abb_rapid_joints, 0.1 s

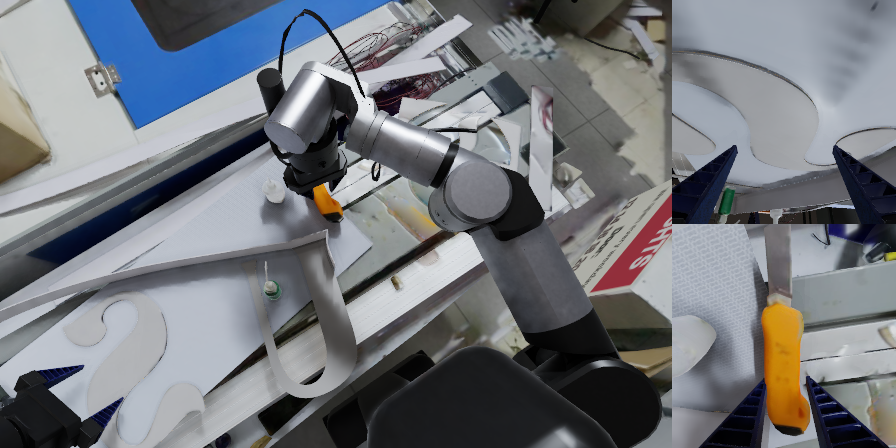R joints -107 -32 79 -39 -104 95 -50, 487 -113 41, -1 0 -100, -13 -99 0, 41. L joints 49 125 27 -73 160 67 5, 381 429 42, 17 -38 -91, 92 40 0, 97. Camera 214 23 784, 25 -16 -95, -53 -85 0
T_ROB_R: MoveAbsJ [-106.5,-31.7,79.5,-39.3,-104.0,94.7,-50.0], vmax, fine, tool0;
T_ROB_R: g_MoveTo 40.8;
T_ROB_L: MoveAbsJ [49.1,124.7,26.7,-73.0,159.6,66.5,5.3], vmax, fine, tool0;
T_ROB_L: g_MoveTo 97.2;

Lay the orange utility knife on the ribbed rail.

T_ROB_R: MoveAbsJ [-107.9,-32.3,79.0,-39.5,-104.5,96.1,-49.9], vmax, fine, tool0;
T_ROB_R: g_MoveTo 0.0;
T_ROB_L: MoveAbsJ [46.8,124.3,26.5,-71.7,158.6,68.8,4.1], vmax, fine, tool0;
T_ROB_L: g_MoveTo 98.1;
